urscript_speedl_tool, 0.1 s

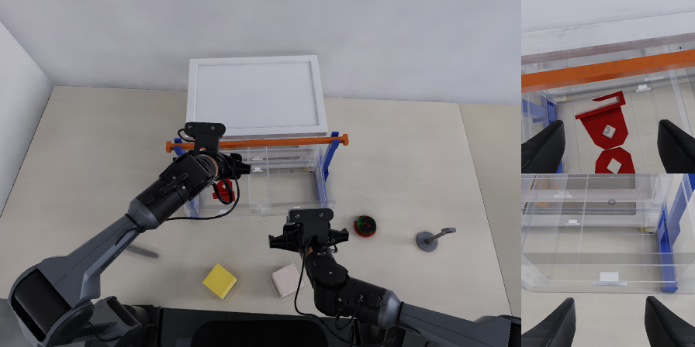R 91 730 214, -11 69 72, 99 5 10, 48. L -93 685 342, 11 83 54, 99 -5 -12, 64. Camera 937, 0 91 41, 100 0 0

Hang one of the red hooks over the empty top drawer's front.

speedl(in_tool([0.000, 0.000, 0.000, 0.00, 0.00, 0.00]), a=5) # right
rq_move(131) # right
speedl(in_tool([0.000, 0.000, 0.000, 0.00, 0.00, 0.00]), a=5) # left
rq_move(85) # left
